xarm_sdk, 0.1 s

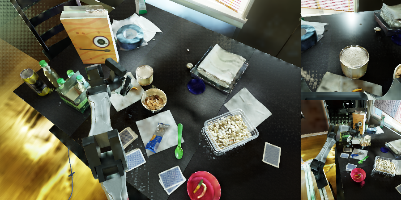R 591 270 67, 83 -35 -43, -40 -91 -3, 51. Camera 148 1 805, 46 17 -87, 31 -95 -1
arm.set_servo_cartesian([591.1, 269.9, 67.3, -175.5, -64.2, -27.8])
arm.set_gripper_position(581)

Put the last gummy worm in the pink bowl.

arm.set_servo_cartesian([586.6, 270.4, 52.7, -179.2, -64.0, -25.4])
arm.set_gripper_position(590)
